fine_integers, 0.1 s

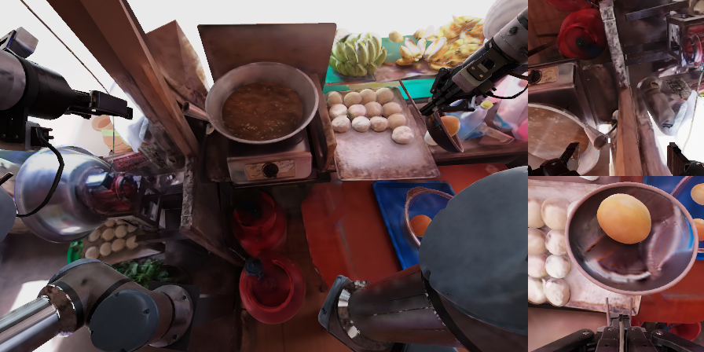R 546 -360 301, 0 32 -95, -97 -22 -7, 5. L 373 355 427, 50 -3 -87, 1 100 -3, 88. Camera 85 -12 759, 46 10 -88, 11 -99 -5
54650,-35966,30069,-22573,17847,2917,539,37342,35482,42699,6,26224,-398,8758

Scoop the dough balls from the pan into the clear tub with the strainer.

45327,-44379,26344,-20814,19801,3161,4,37343,35482,42703,6,26223,-398,8760
